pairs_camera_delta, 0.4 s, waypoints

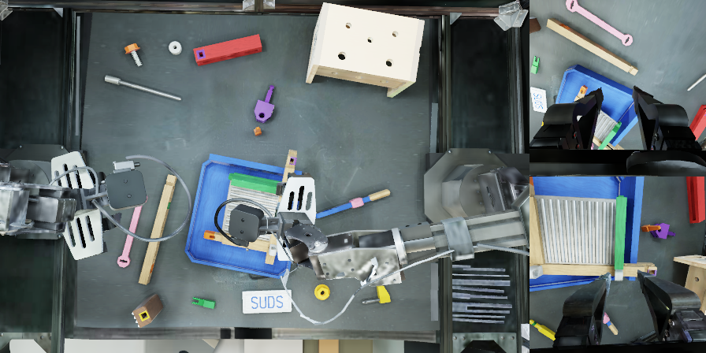R 34 34 708, -23 -35 91, 12 -94 -33, 34. L -257 46 634, 15 5 99, -28 -96 9, 34. Camera 859, 2 -5 -100

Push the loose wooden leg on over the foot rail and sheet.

R: position x=+52 y=+1 z=-25 rotation rx=+3.7 ry=+1.8 rz=-26.5 grip=+1 | L: position x=+9 y=+31 z=+58 rotation rx=-6.0 ry=-10.4 rz=-24.2 grip=+1
